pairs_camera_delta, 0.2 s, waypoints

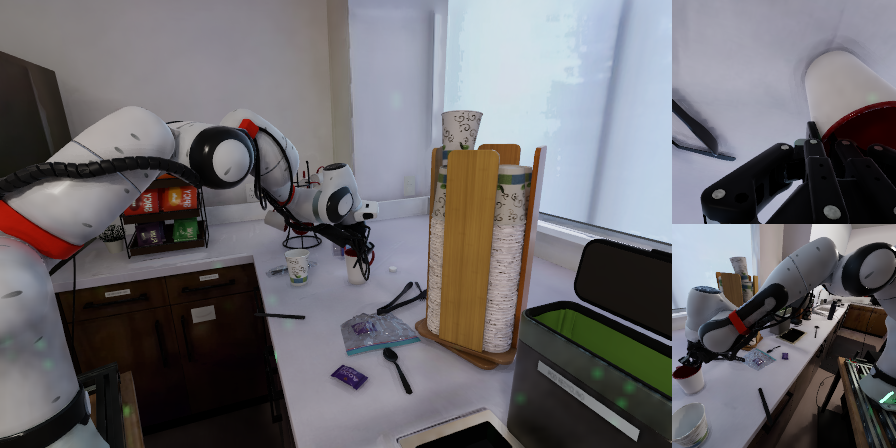R 93 116 1110, 27 82 51, -55 -30 78, 8. Camera 512, -4 -96 -27

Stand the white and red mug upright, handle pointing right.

position x=-2 y=-10 z=-6 rotation rx=-0.2 ry=+1.0 rz=+0.4 grip=-8
